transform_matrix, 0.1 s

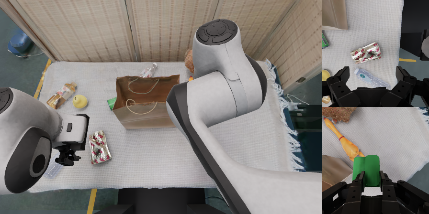R 467 -184 350, 4 -22 -97, -67 -73 14, 25. L 332 258 315, 0 0 -100, -100 -1 0, 85. Camera 215 -15 892, 39 0 -92, -1 -100 0
right matrix: 0.744 -0.666 0.043 0.467 -0.643 -0.733 -0.223 -0.184 0.180 0.138 -0.974 0.350; gripper: 0.025
left matrix: 0.012 -1.000 -0.001 0.332 -1.000 -0.012 -0.004 0.258 0.004 0.001 -1.000 0.315; gripper: 0.085

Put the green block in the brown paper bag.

right matrix: 0.955 -0.295 0.033 0.533 -0.291 -0.952 -0.099 -0.121 0.060 0.085 -0.995 0.387; gripper: 0.000
